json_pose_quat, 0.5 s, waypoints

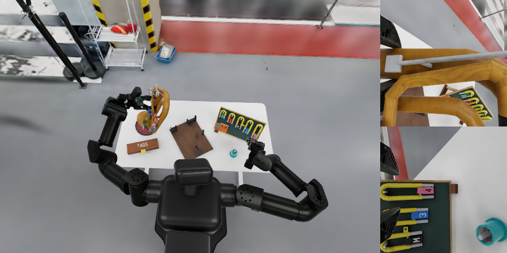R 406 -414 207, 63 -27 -73, 39 92 0, 55. L 601 260 309, 35 -72 -60, -92 -37 -10, 49. Camera -147 -10 1415, 47 3 -88, 5 -100 -1
{"right": {"position": [0.406, -0.414, 0.207], "rotation": [0.363, 0.186, 0.910, -0.072], "gripper": 0.055}, "left": {"position": [0.601, 0.260, 0.309], "rotation": [0.213, 0.727, -0.518, 0.396], "gripper": 0.049}}

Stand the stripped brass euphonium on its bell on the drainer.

{"left": {"position": [0.602, 0.325, 0.305], "rotation": [0.221, 0.744, -0.366, 0.513], "gripper": 0.025}}
